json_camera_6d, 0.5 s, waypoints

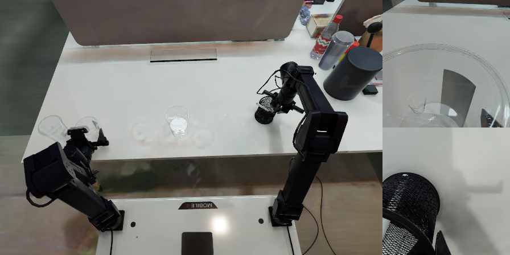R 368 -70 928, 8 42 90, 79 53 -31, 5. L -427 18 920, -13 -71 69, 99 -13 6, 87. Camera 866, -2 -49 -87
{"right": {"position": [0.368, -0.070, 0.928], "rotation": [0.608, -0.738, 0.293, 0.790, 0.526, -0.315], "gripper": 0.005}, "left": {"position": [-0.427, 0.018, 0.920], "rotation": [-0.047, -0.689, -0.723, 0.990, -0.129, 0.059], "gripper": 0.087}}

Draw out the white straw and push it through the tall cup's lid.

{"right": {"position": [0.368, -0.070, 0.928], "rotation": [0.608, -0.737, 0.295, 0.790, 0.526, -0.314], "gripper": 0.000}, "left": {"position": [-0.399, 0.072, 0.872], "rotation": [-0.056, -0.735, -0.675, 0.994, -0.104, 0.031], "gripper": 0.088}}
